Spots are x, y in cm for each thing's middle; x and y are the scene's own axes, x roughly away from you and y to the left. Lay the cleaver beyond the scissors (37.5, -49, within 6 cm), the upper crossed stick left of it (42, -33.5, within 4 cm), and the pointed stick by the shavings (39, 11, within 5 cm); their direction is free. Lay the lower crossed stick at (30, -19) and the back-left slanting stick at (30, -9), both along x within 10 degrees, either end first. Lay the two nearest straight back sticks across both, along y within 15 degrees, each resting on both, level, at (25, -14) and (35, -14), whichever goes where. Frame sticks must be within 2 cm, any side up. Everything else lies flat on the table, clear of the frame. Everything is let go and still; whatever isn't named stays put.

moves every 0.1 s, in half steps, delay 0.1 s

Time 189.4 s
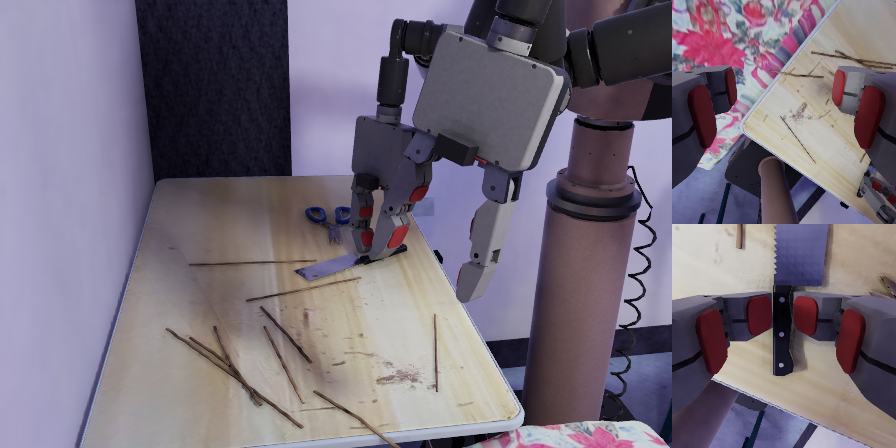C525 R512664571490599488448505585014e551589629 L520604444472596496430483569105e557557475

R488500502500504500500
R490500501e487490508
R494500501e487492508
R493500505500502500500
R494500503500504500500
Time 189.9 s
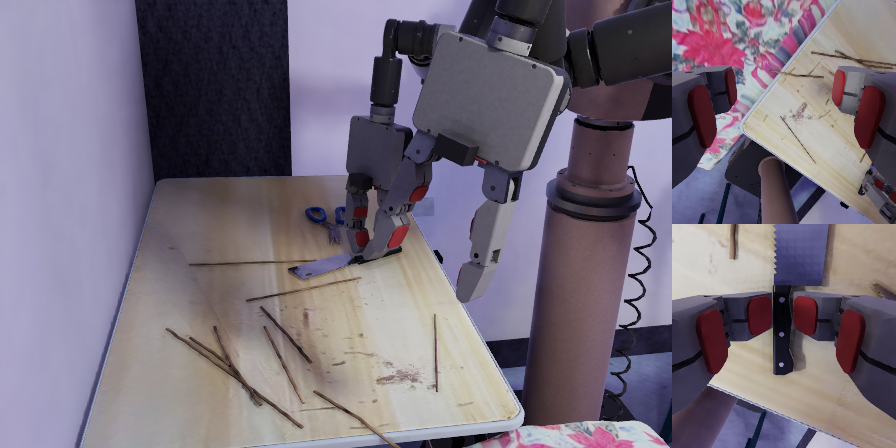C525 R510664572490599488449505586015e549588630 L520604444472596496430483569105e557557475

R492500503500504500500
R494500501500504500500
R494500501500504500500
R496500501500504500500
R496500503
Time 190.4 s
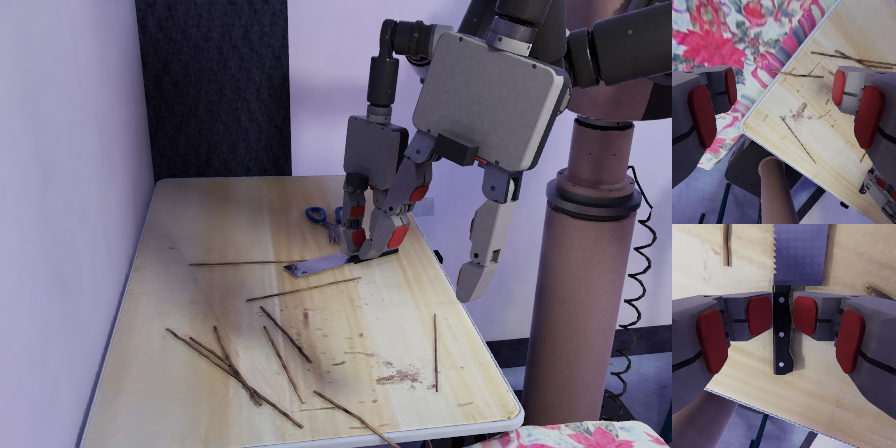C525 R508664572490599488452505588015e549587630 L520604444472596496430483569105e557557475

R496498501500504500500
R496500501
R496500501
R496500501500504500500
R496500501e491496509
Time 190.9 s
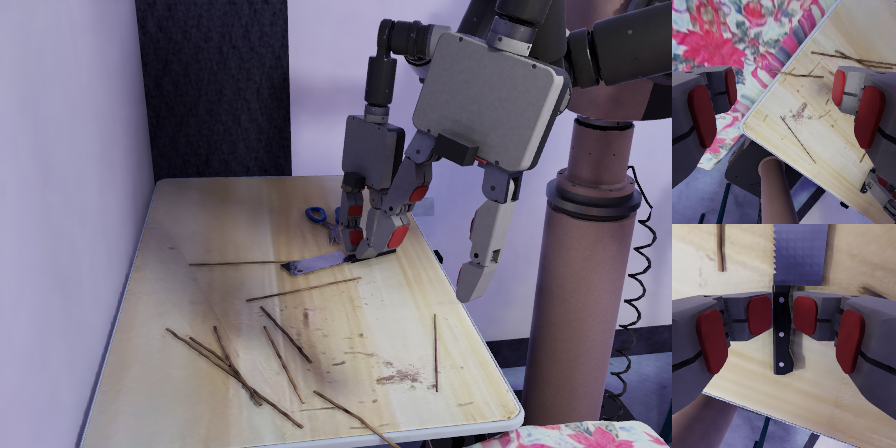C525 R507664573489599489455505589015e548587630 L520604444472596496430483569105e557557475

R496500501e491494509
R493500505500502500500
R496500501
R498500502500504500500
hold
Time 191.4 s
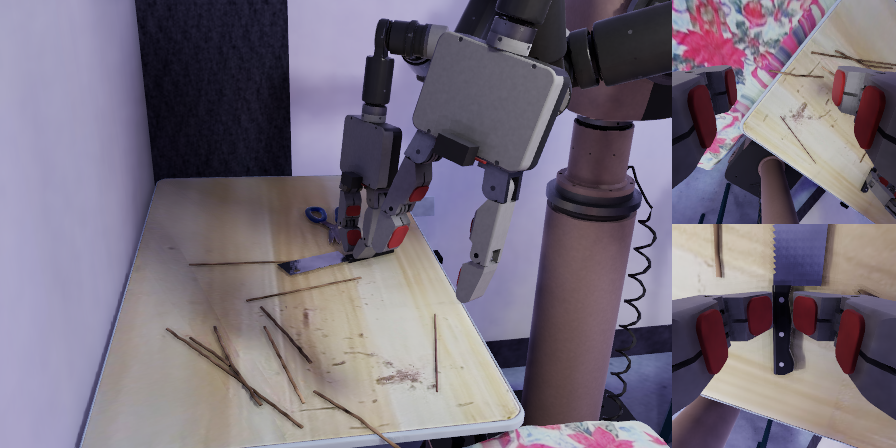C525 R506664573489599489457506590015e547586631 L520604444472596496430483569105e557557475

hold
hold
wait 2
R487500504498510500500
R477500509498520500500
R481500508498516500500
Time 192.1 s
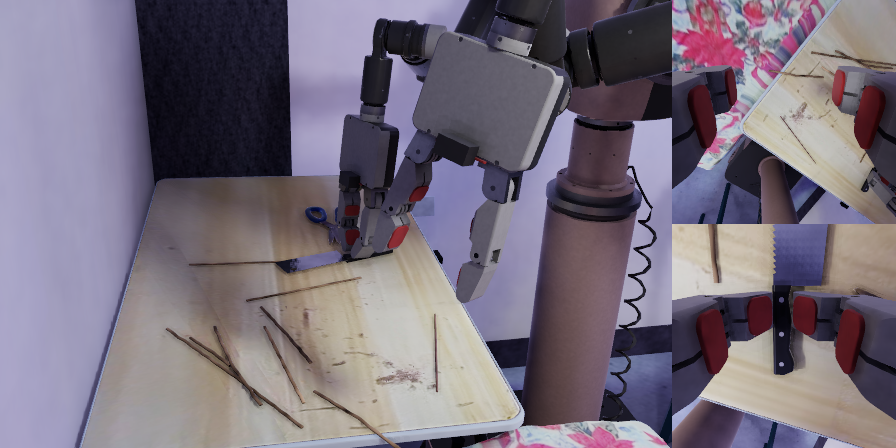C525 R504664574489599488462507592015e547586631 L520604444472596496430483569105e557557475

R483500506498518498500
R479500507496526498500
R477500507496528500500e491494509
R479500507496526500500e489492511
R479498507498526500500
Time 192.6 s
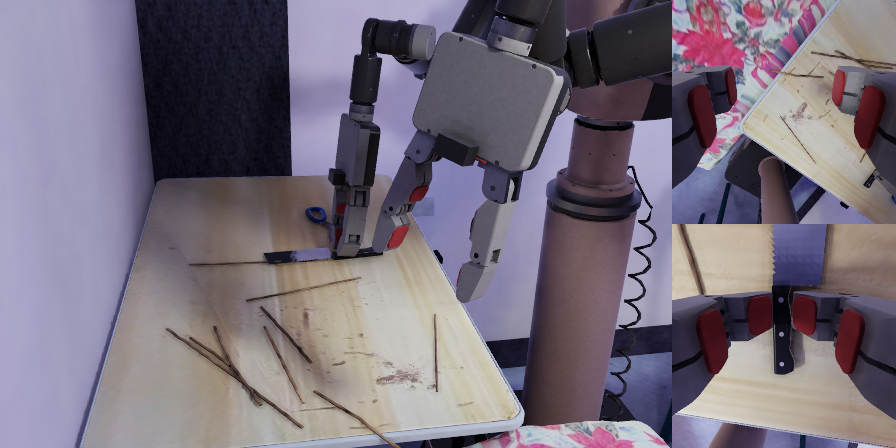C525 R498663575488598488484510598014e546584632 L520604444472596496430483569105e557557475

R479500505498528500500
R479500503496526500500
R482500502496526500500
R482500502496528501500
R482498502496528501500e491494511
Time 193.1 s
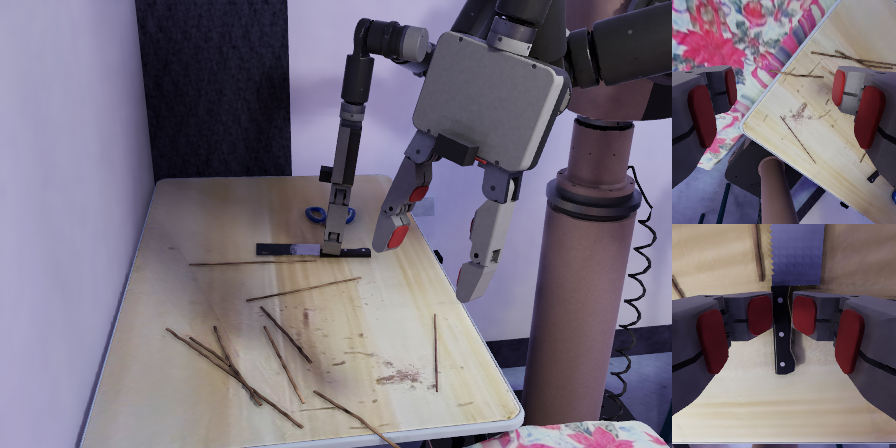C525 R492663578484598489509513599014e545583631 L520604444472596496430483569105e557557475

R481500504494526499500e486492516
R479500507496526501500
R481500506496528501500
R483500506494526501500
R483500510496526501500
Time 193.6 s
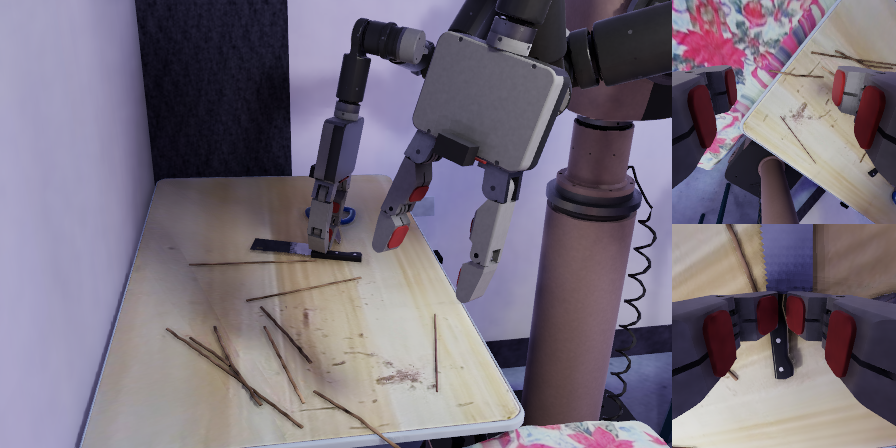C525 R487663578481597488534518592014e544583633 L520604444472596496430483569105e557557475

R482500512498528502500e493498509
R480500516498528502500e489492511
R479500522500526500500
R488500513500514500500
R490500513500512500500
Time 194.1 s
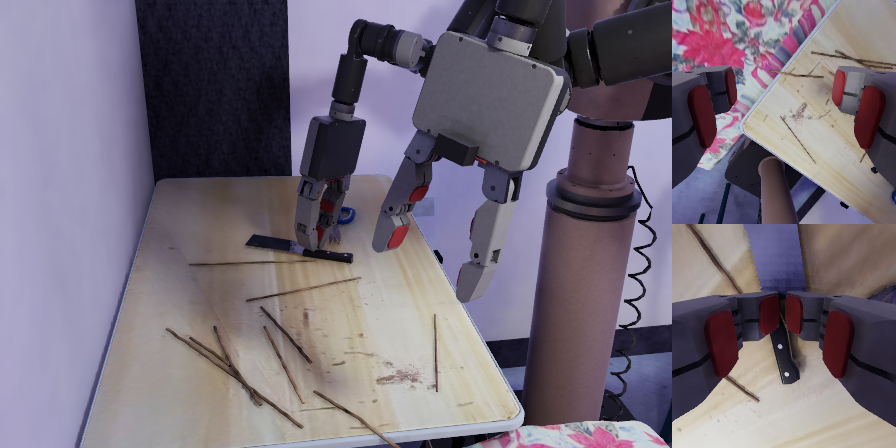C525 R482663581477597491555521581015e543582634 L520604444472596496430483569105e557557475

R486500518500518500500
R485500520500518500500
R485500522500514500500e488492515
R485500522500510500500e486490518
R484500528502510500500
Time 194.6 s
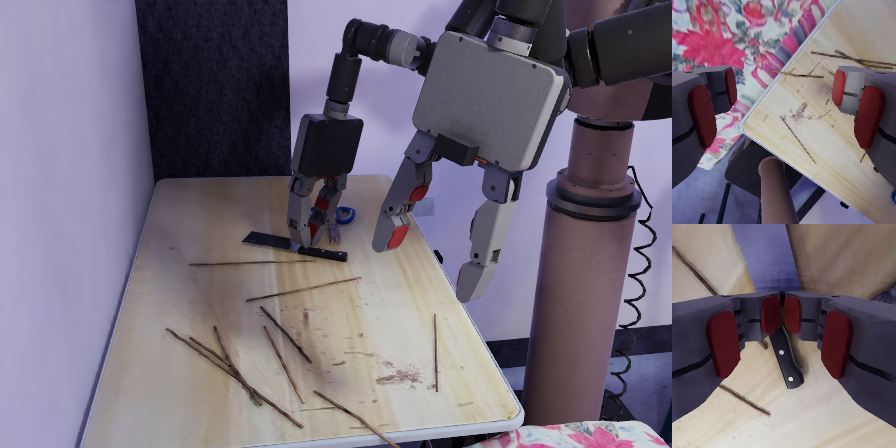C525 R479663586477597493566521572014e542581635 L520604444472596496430483569105e557557475

R489500521500508500500
R489500521
R487500523500504500500
R485500524
R487500521
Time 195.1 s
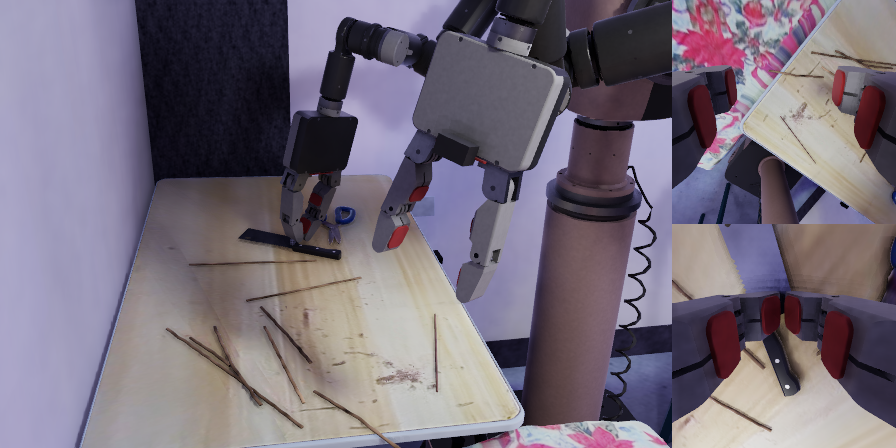C525 R476663591476597495570521569015e541580638 L520604444472596496430483569105e557557475

R490500519
R490500519500498500500
R490500519500496500500
R490500517
R490500513500496500500
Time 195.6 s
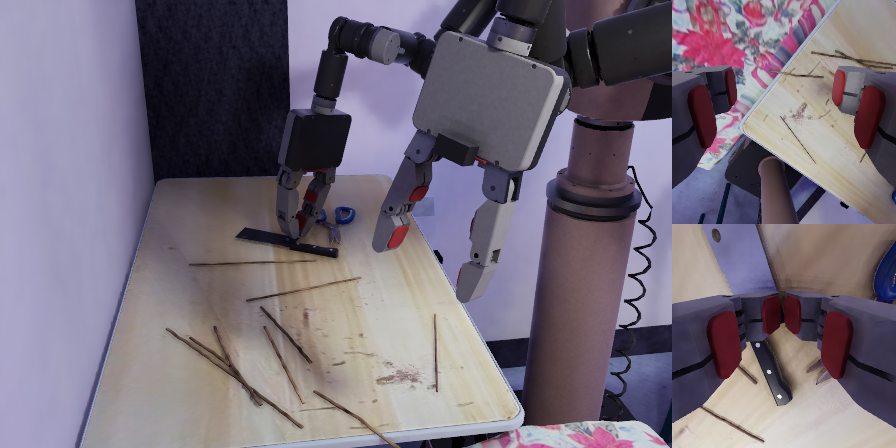C525 R473663597477597495569520570014e540580641 L520604444472596496430483569105e557557475

R495500509
R495500509
R495500509500496500500
R495500511
R495500511500496500500
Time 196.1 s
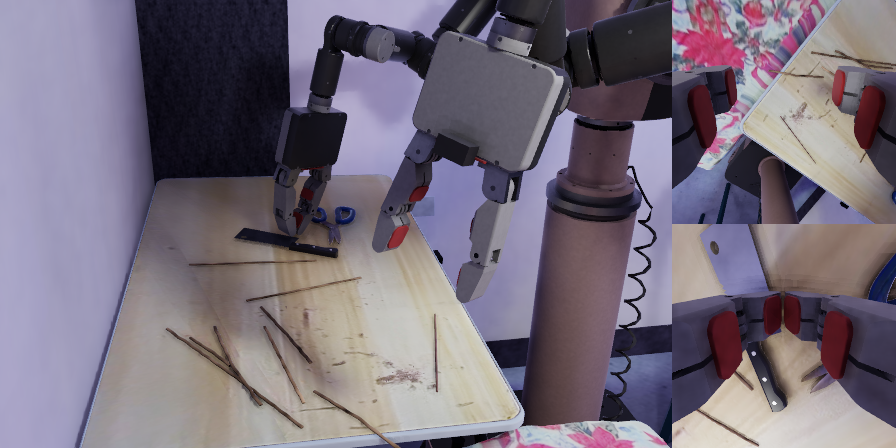C525 R472663600477597495567520572014e539580643 L520604444472596496430483569105e557557475

R495500507
R495500507500498500500
R495500507502496500500
R495500505
R495500505
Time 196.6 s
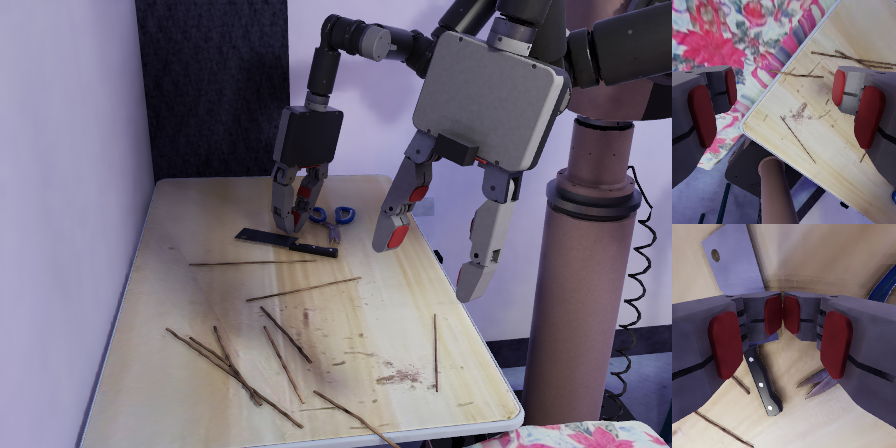C525 R470663601477597494565520574013e539580645 L520604444472596496430483569105e557557475

R498500504
R500502504500498500500
R498502504
R497500506500498500500
R498500504
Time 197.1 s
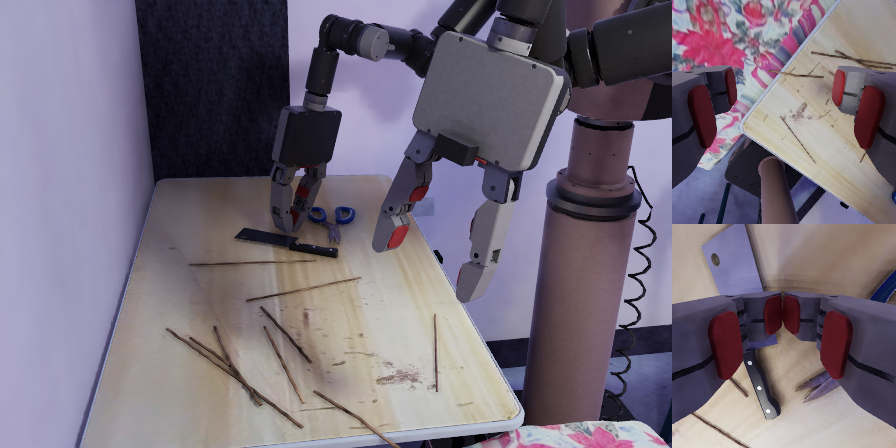C525 R470664603477597494564520575014e538579646 L520604444472596496430483569105e557557475

R497500506500498500500
R498500504
R498502504500498500500
R498500504
R497500506500498500500
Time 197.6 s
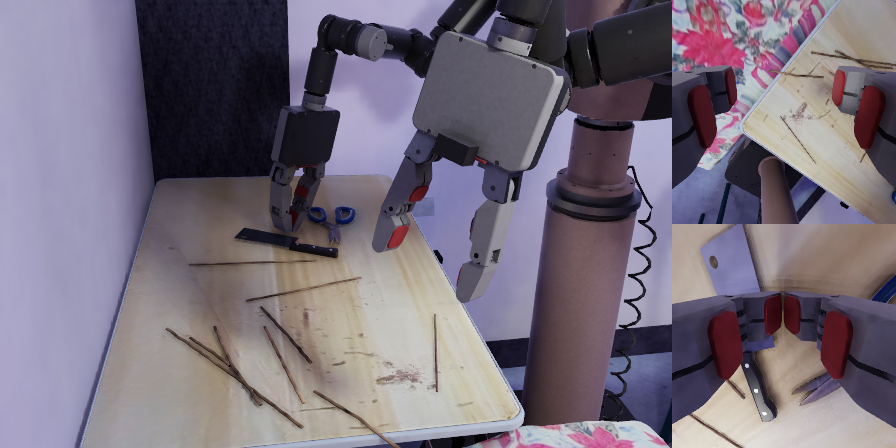C525 R469664604477597494562520576015e538579647 L520604444472596496430483569105e557557475

R498500504
R498500504500498500500
hold
hold
hold
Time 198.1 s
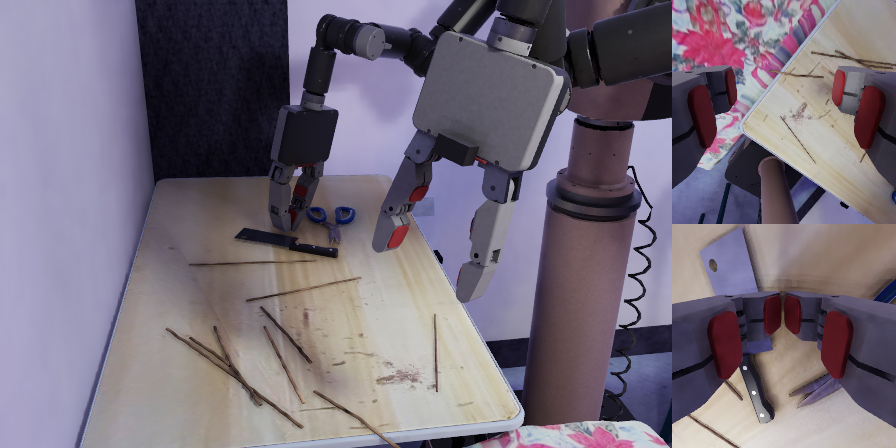C525 R469664604477597493561520576015e538579647 L520604444472596496430483569105e557557475

hold
hold
hold
hold
hold
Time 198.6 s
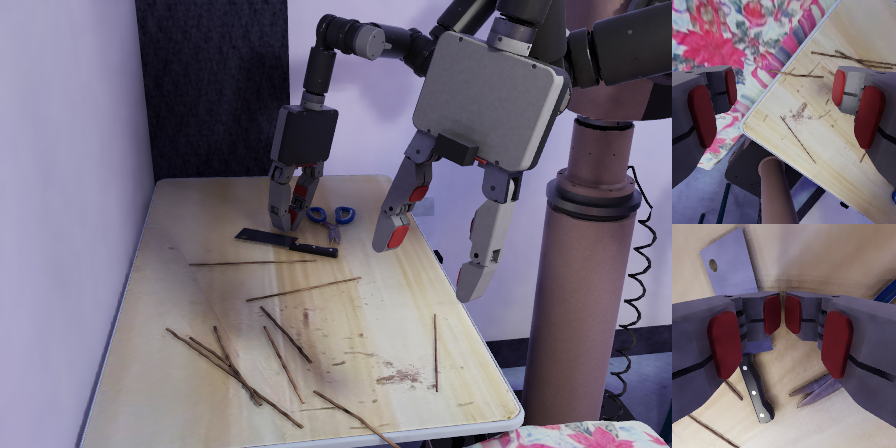C525 R469664604477597493561520576015e538579647 L520604444472596496430483569105e557557475

hold
hold
hold
hold
hold
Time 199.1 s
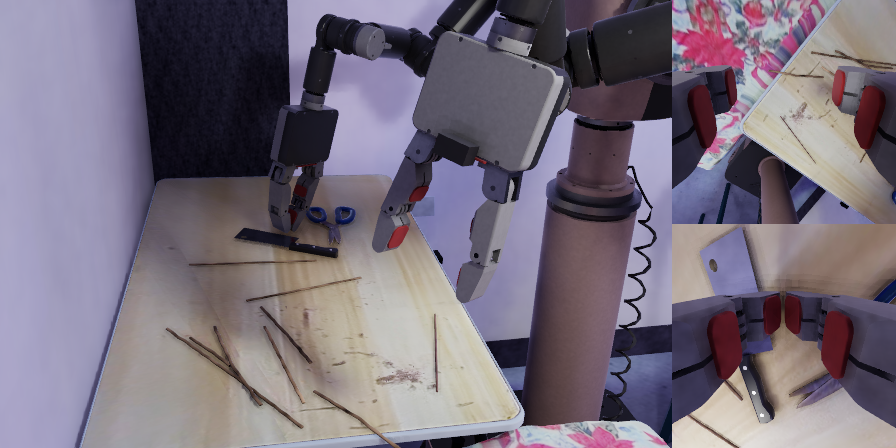C525 R469664604477597493561520577015e538579647 L520604444472596496430483569105e557557475

hold
hold
hold
hold
hold
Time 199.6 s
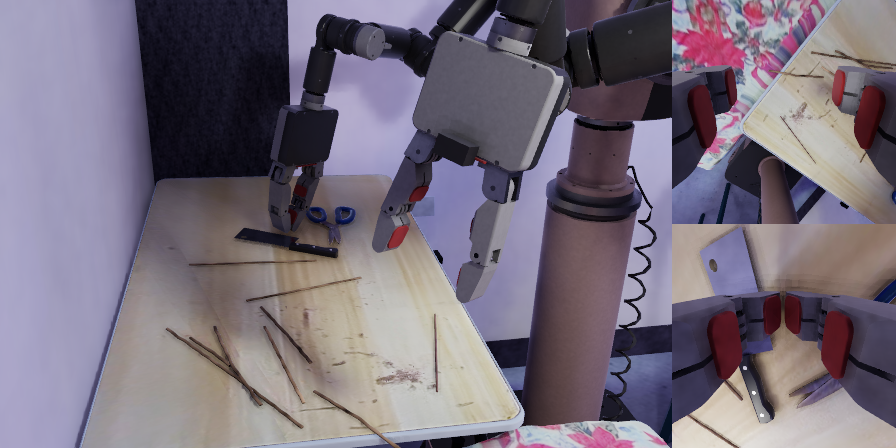C525 R469664604477597493561520577015e538579647 L520604444472596496430483569105e557557475

hold
hold
hold
hold
hold
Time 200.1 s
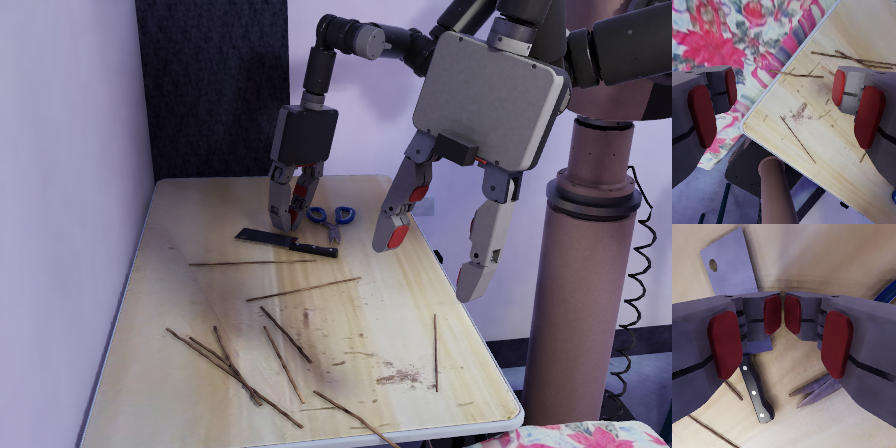C525 R469664604477597493561520577014e538579647 L520604444472596496430483569105e557557475

hold
hold
hold
hold
hold
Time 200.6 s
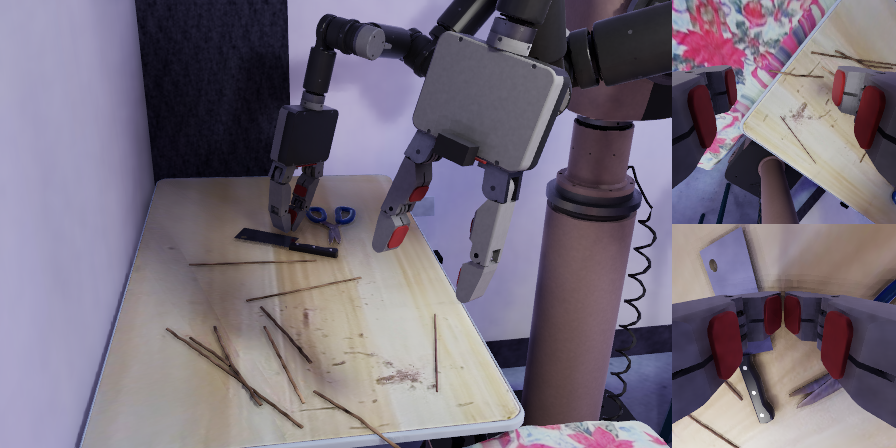C525 R469664604477597493561520577014e538579647 L520604444472596496430483569105e557557475

hold
hold
hold
hold
hold
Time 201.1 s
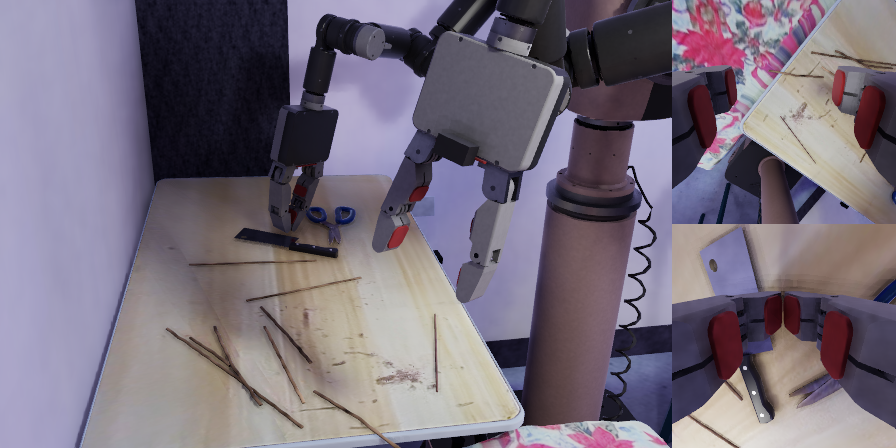C525 R469664604477597493561520577013e538579647 L520604444472596496430483569105e557557475

hold
hold
hold
hold
hold
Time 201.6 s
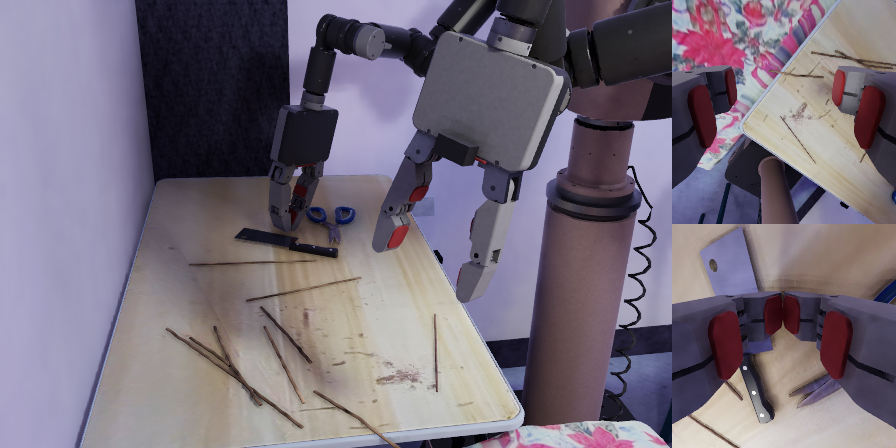C525 R469664604477597493561520577014e538579647 L520604444472596496430483569105e557557475

hold
hold
hold
hold
hold
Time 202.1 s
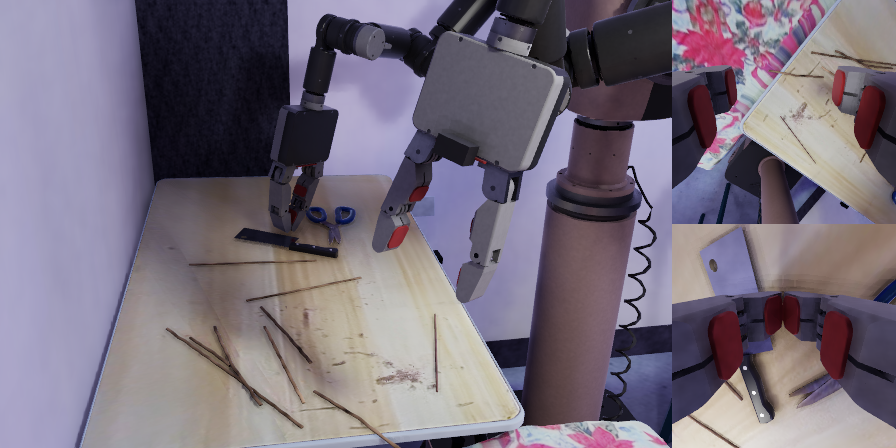C525 R469664604477597493561520577014e538579647 L520604444472596496430483569105e557557475

hold
hold
hold
hold
hold
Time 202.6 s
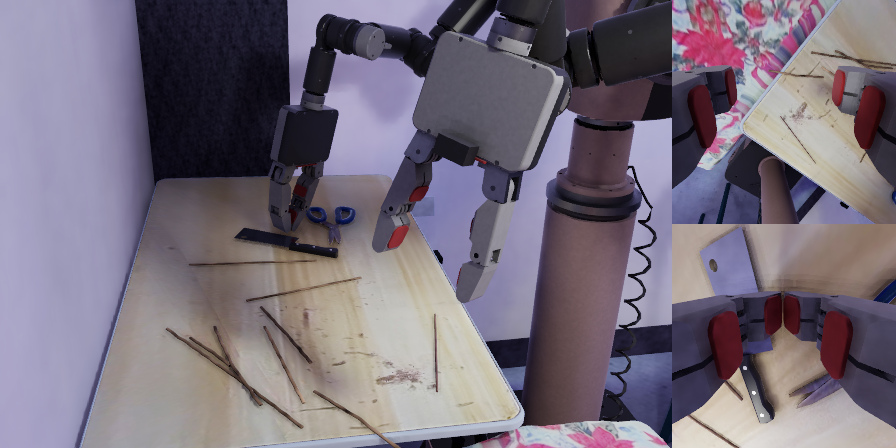C525 R469664604477597493561520577014e538579647 L520604444472596496430483569105e557557475

hold
hold
hold
hold
hold
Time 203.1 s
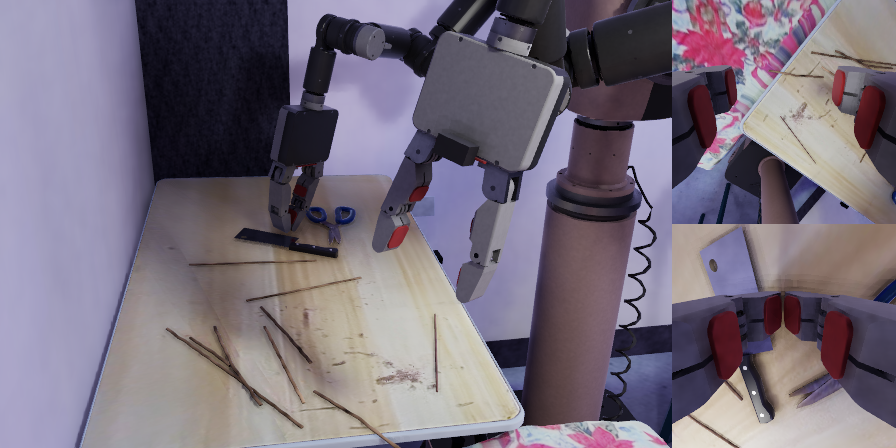C525 R469664604477597493561520577015e538579647 L520604444472596496430483569105e557557475

hold
hold
hold
hold
hold
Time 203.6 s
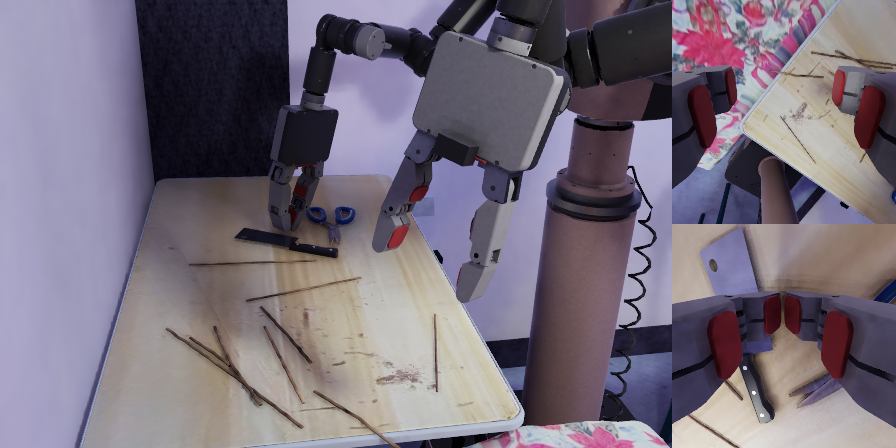C525 R469664604477597493561520577015e538579647 L520604444472596496430483569105e557557475

hold
hold
hold
hold
hold
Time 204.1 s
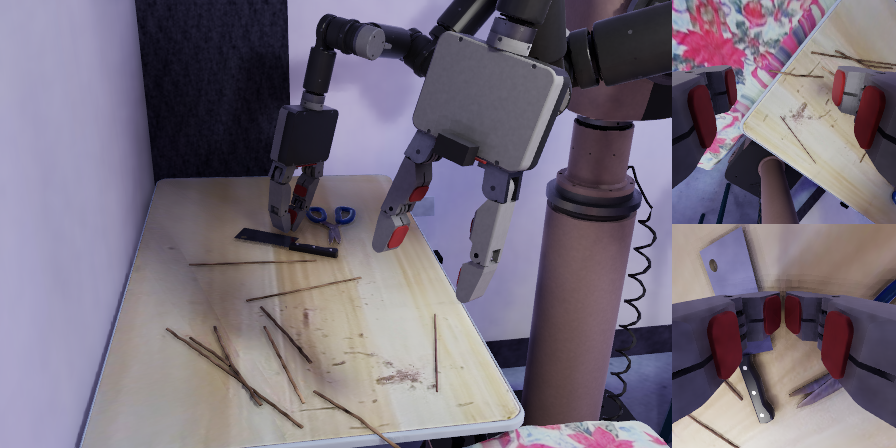C525 R469664604477597493561520577015e538579647 L520604444472596496430483569105e557557475

hold
hold
hold
hold
hold
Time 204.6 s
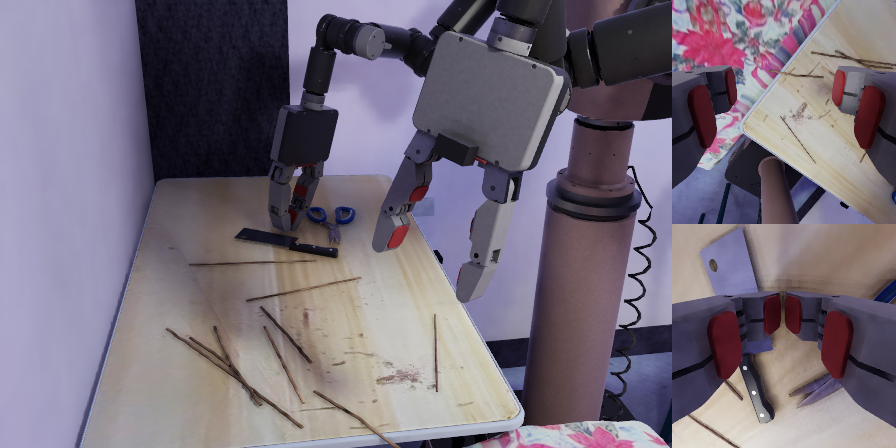C525 R469664604477597493561520577015e538579647 L520604444472596496430483569105e557557475

hold
hold
hold
hold
hold
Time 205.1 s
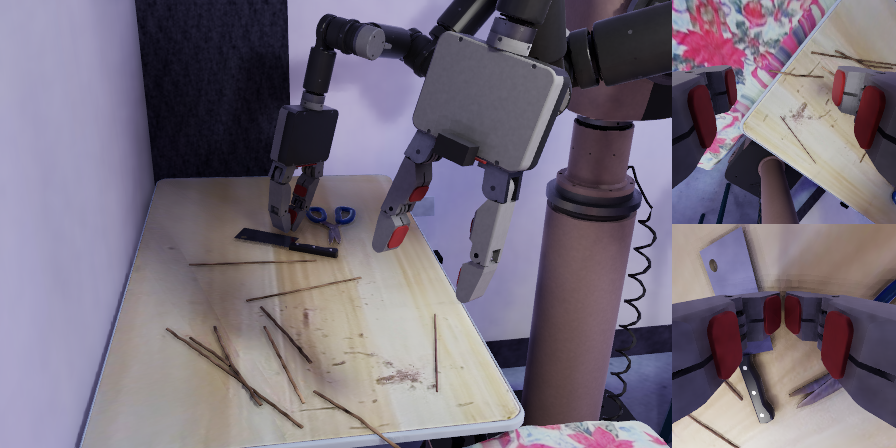C525 R469664604477597493561520577014e538579647 L520604444472596496430483569105e557557475

hold
hold
hold
hold
hold
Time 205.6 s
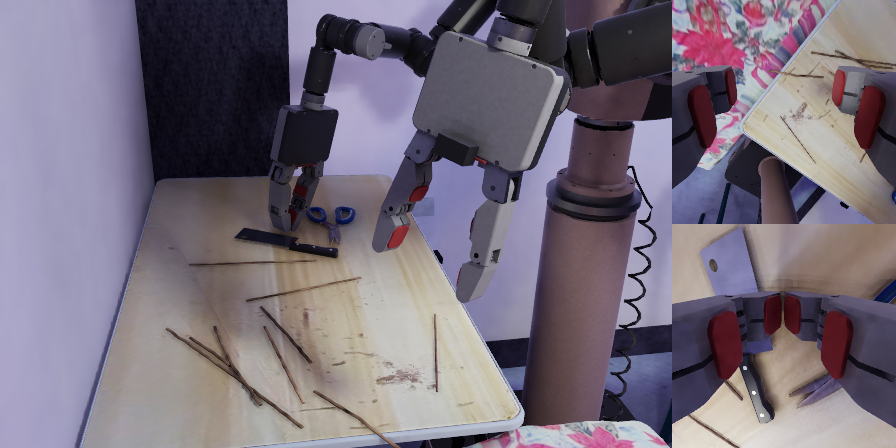C525 R469664604477597493561520577014e538579647 L520604444472596496430483569105e557557475

hold
hold
hold
hold
hold
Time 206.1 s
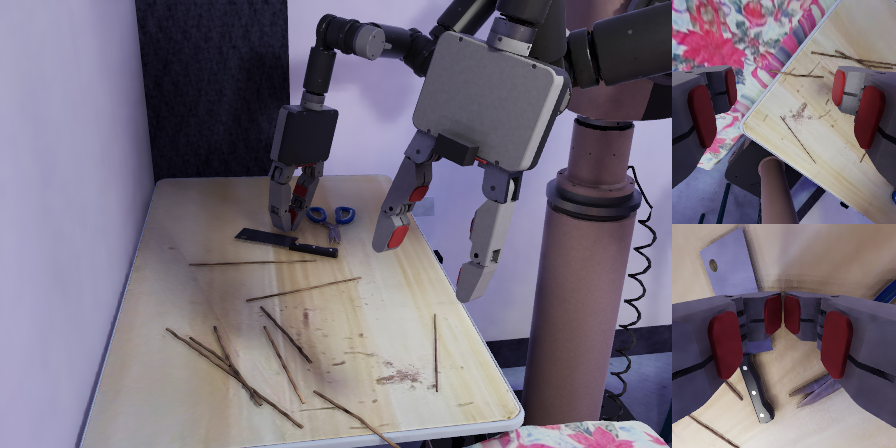C525 R469664604477597493561520577014e538579647 L520604444472596496430483569105e557557475

hold
hold
hold
hold
hold
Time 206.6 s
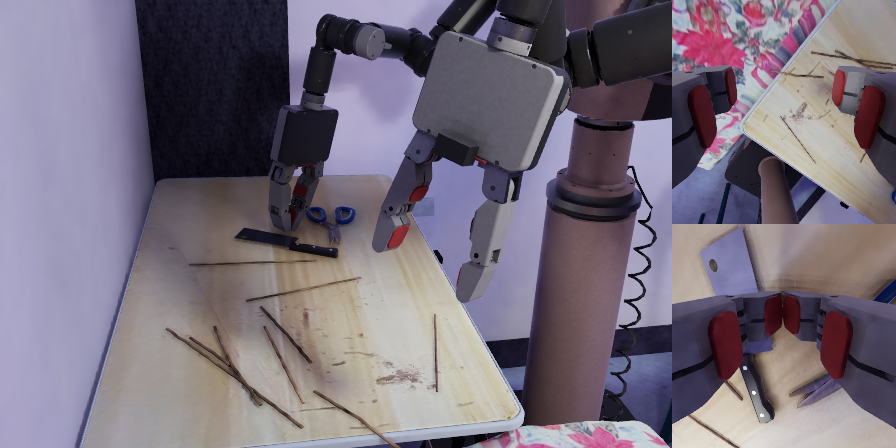C525 R469664604477597493561520577013e538579647 L520604444472596496430483569105e557557475

hold
hold
hold
hold
hold
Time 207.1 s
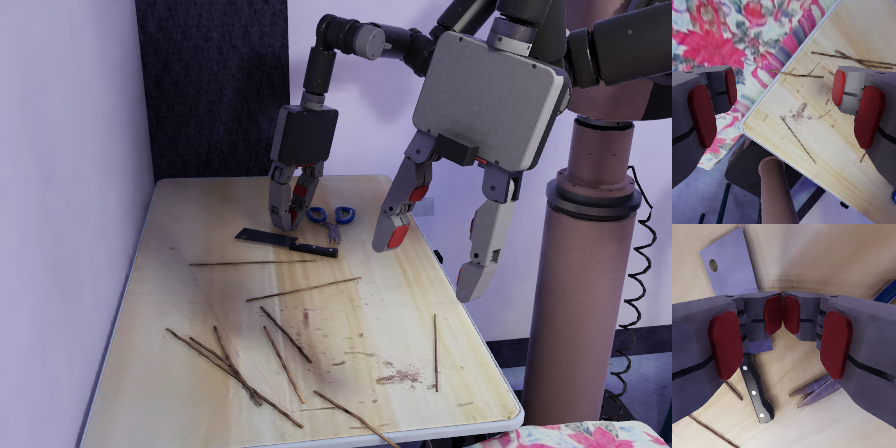C525 R469664604477597493561520577014e538579647 L520604444472596496430483569105e557557475

hold
hold
hold
hold
hold
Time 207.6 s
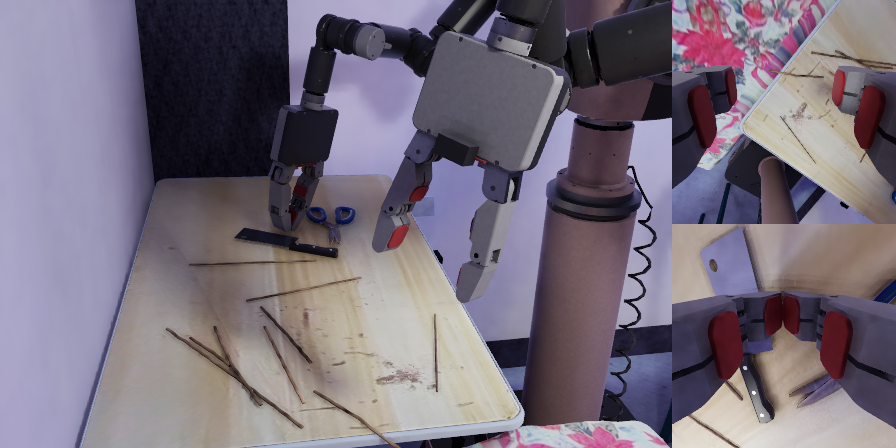C525 R469664604477597493561520577014e538579647 L520604444472596496430483569105e557557475

hold
hold
hold
hold
hold
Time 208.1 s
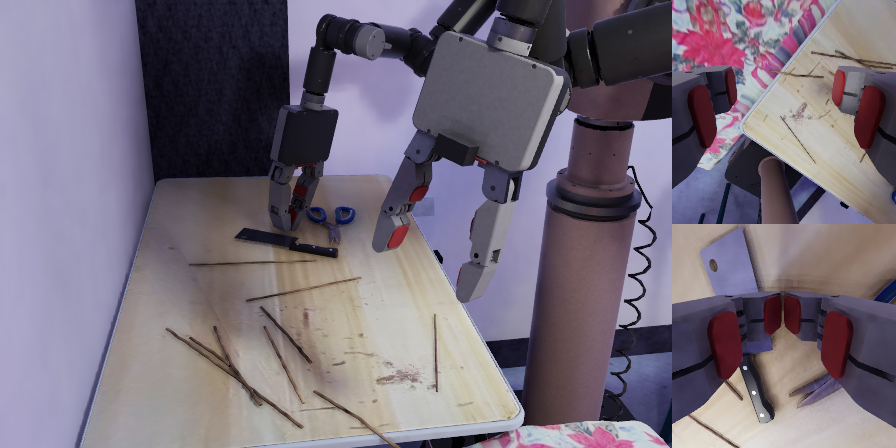C525 R469664604477597493561520577015e538579647 L520604444472596496430483569105e557557475

hold
hold
hold
hold
hold
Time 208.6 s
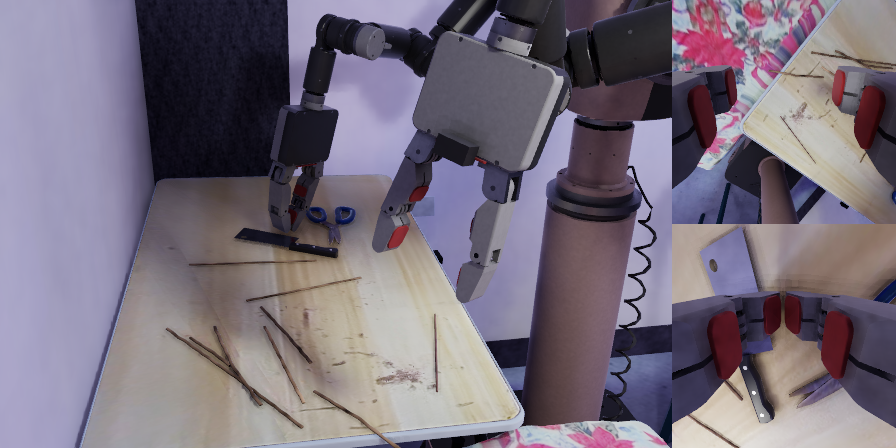C525 R469664604477597493561520577015e538579647 L520604444472596496430483569105e557557475

hold
hold
hold
hold
hold
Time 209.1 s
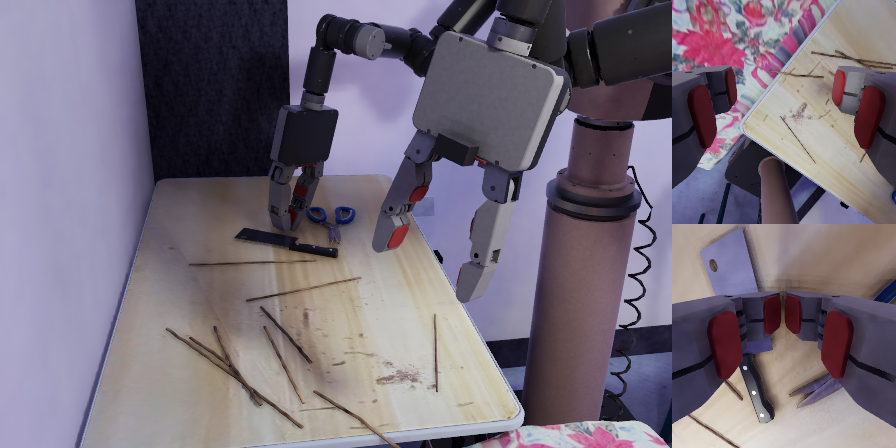C525 R469664604477597493561520577015e538579647 L520604444472596496430483569105e557557475

hold
hold
hold
hold
hold
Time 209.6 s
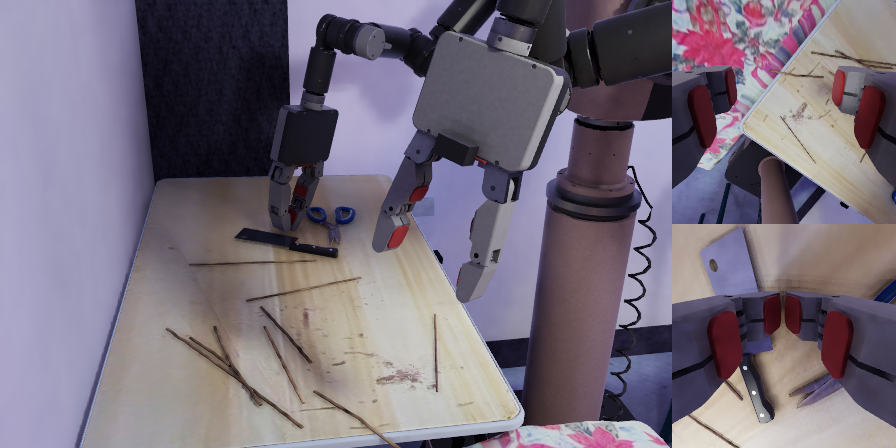C525 R469664604477597493561520577015e538579647 L520604444472596496430483569105e557557475

hold
hold
hold
hold
hold
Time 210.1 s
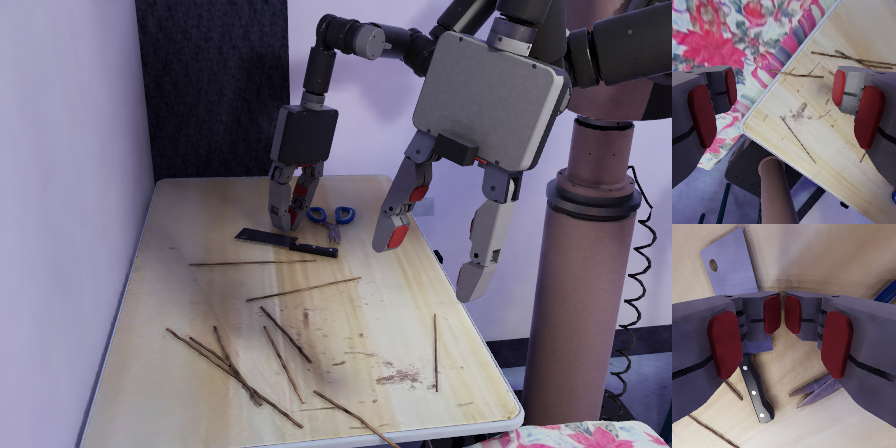C525 R469664604477597493561520577014e538579647 L520604444472596496430483569105e557557475

hold
hold
hold
hold
hold
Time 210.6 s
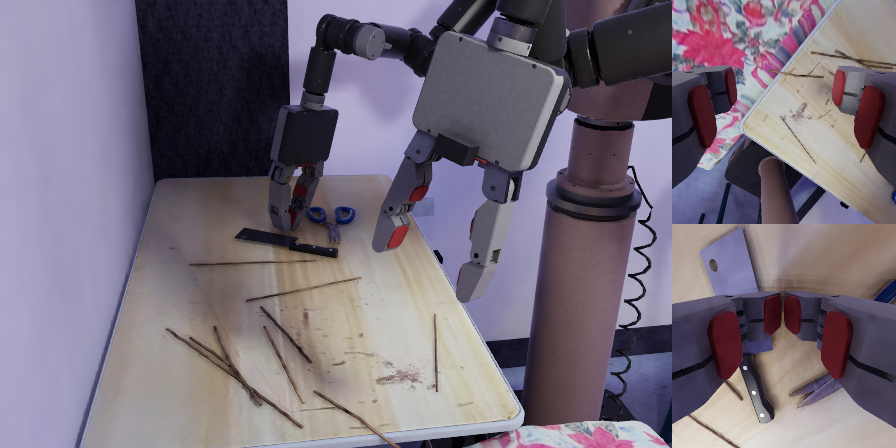C525 R469664604477597493561520577014e538579647 L520604444472596496430483569105e557557475

hold
hold
hold
hold
hold
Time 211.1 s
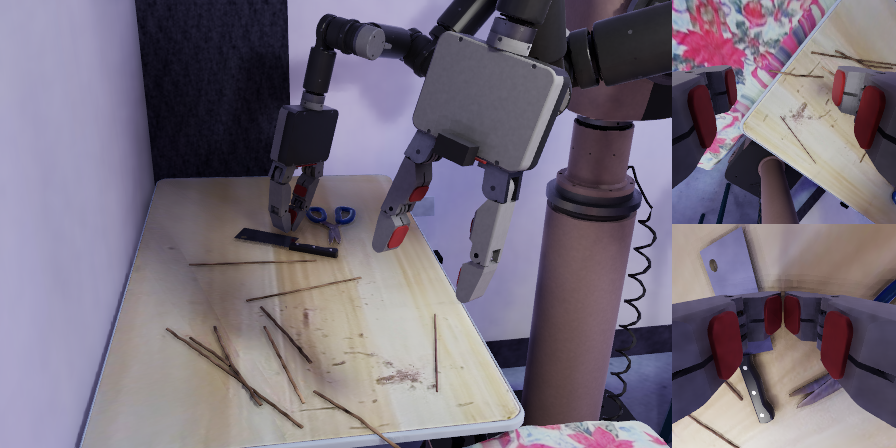C525 R469664604477597493561520577013e538579647 L520604444472596496430483569105e557557475

hold
hold
hold
hold
hold
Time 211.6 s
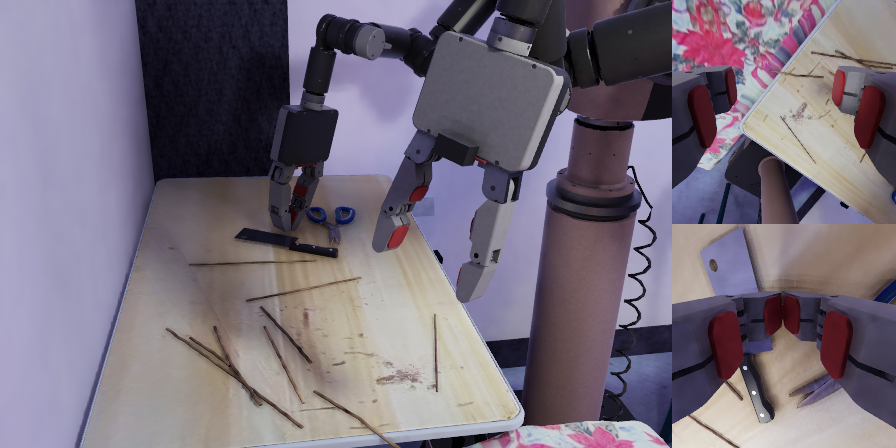C525 R469664604477597493561520577013e538579647 L520604444472596496430483569105e557557475

hold
hold
hold
hold
hold
